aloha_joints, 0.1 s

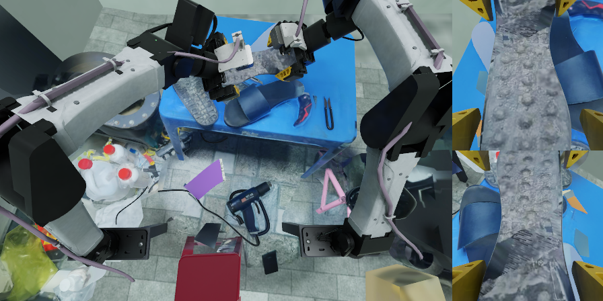R joints 7 137 131 -76 -43 -101, 474 -143 140, 2 70 -72, 93 25 27, 80. L joints -31 118 95 -26 19 45, 439 -21 139, 37 -60 -71, -93 -21 -31, 94. Camera 85 -1 609, 28 -1 -96, -1 -100 1
[-0.548, 2.061, 1.664, -0.453, 0.328, 0.790, 1.00, 0.114, 2.385, 2.284, -1.330, -0.749, -1.764, 0.85]

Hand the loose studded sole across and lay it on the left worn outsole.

[-0.558, 2.082, 1.690, -0.455, 0.296, 0.765, 1.00, 0.114, 2.385, 2.284, -1.330, -0.749, -1.764, 0.41]
